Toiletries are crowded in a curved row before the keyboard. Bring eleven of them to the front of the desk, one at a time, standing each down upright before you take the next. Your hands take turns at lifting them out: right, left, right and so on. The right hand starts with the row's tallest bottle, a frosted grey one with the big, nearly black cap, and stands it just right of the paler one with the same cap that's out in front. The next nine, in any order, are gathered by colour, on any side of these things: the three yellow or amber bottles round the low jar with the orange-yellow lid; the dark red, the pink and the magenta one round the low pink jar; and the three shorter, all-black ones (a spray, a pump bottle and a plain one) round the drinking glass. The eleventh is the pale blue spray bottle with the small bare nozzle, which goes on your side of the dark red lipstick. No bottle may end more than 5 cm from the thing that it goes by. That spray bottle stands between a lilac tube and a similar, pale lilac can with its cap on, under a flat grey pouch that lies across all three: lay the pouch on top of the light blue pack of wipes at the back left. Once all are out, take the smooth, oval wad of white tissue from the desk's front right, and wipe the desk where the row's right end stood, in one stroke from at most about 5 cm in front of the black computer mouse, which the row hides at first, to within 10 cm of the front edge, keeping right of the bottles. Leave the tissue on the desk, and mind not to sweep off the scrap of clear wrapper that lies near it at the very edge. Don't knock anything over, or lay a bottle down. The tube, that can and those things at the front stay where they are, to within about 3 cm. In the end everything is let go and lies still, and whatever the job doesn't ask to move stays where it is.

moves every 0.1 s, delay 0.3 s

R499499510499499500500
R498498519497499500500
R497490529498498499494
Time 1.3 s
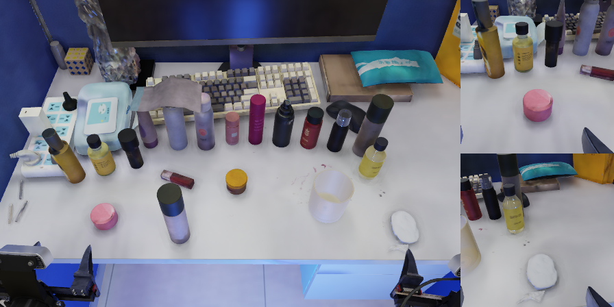C553 R579645313510520597599505489088 L430648316506523597600499494088

R497482535500498499494
R497483538499497499484
R497485537498497499487
R496487537496496498482
R495490536495495498488
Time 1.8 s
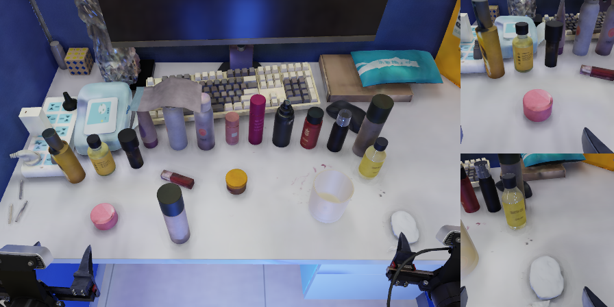C553 R578646324508530595599505490077 L430648316506523597600499494088

R494492535494495498494
R494494534492495499500
R494496534491495499500
R494497533491494498500
R494497533491494498500
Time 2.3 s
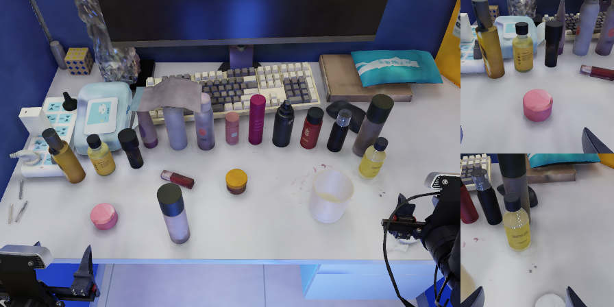C553 R577642341504540592600502495059 L430648316506523597600499494088

R494497533491494498500
R494497531491495498500
R494498530491495498500
R495498528492496499500
R495498524493496499500
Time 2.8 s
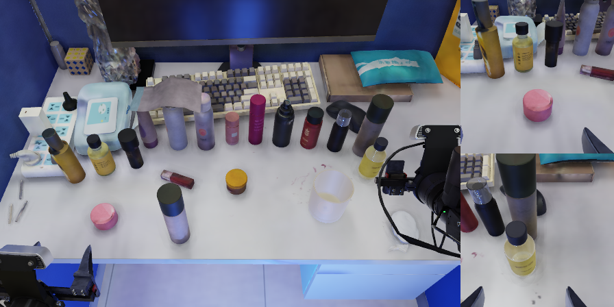C553 R576641358498552585600500502059 L430648316506523597600499494088

R496499514496497500500
R495499512497497500500
R496498513497497499500
R496497511498498499500
R496498509498498500500
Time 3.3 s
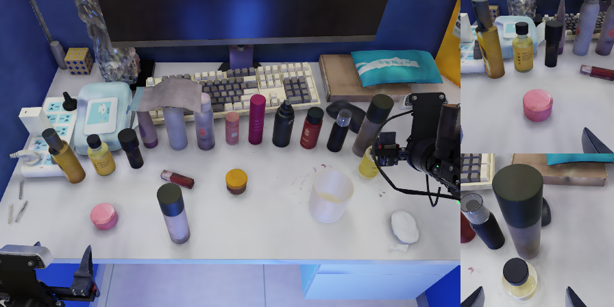C553 R575640369496560580600499506059 L430648316506523597600499494088

R497498508
R498498508498498500500
R497498506
R497498506
R497498507
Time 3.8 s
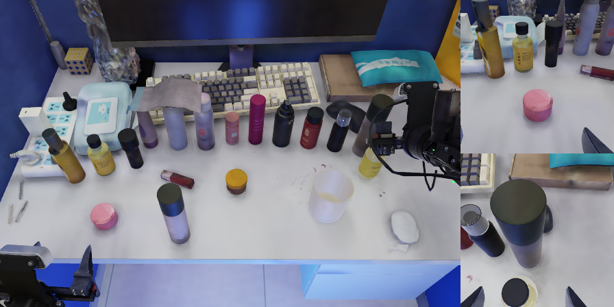C553 R575640373495563578600499508059 L430648316506523597600499494088

R497497508499498500500
R497497505
R497498501
R497499500
R498498500
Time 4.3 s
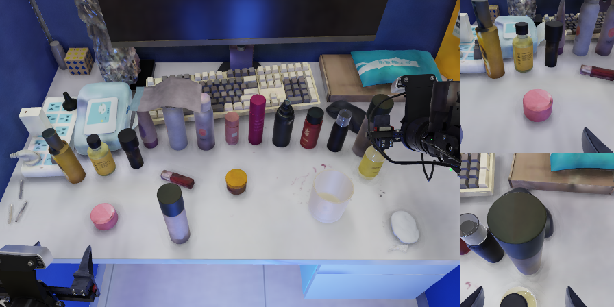C553 R574640376495564577600498508059 L430648316506523597600499494088

R498498500
R498498500
R498499500
hold
hold
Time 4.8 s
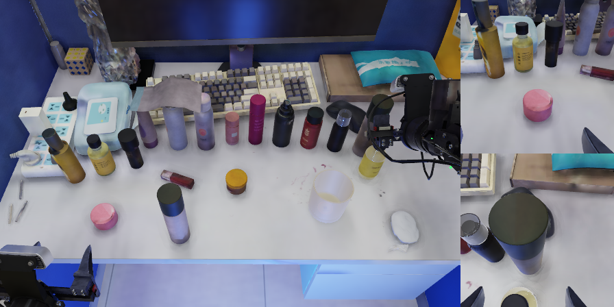C553 R574640376494564577600499509059 L430648316506523597600499494088

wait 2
R498505508
R496511516
R495518523
R496520527
R497518526
R499517524
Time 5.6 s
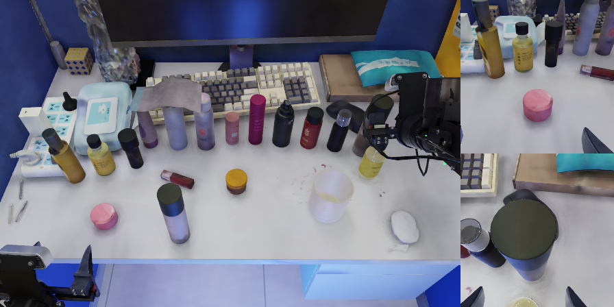C553 R572644380492565576599499511059 L430648316506523597600499494088

R500512518
R500508514
R501502508501502500460
R501499504501502500460
R502499502501501500460
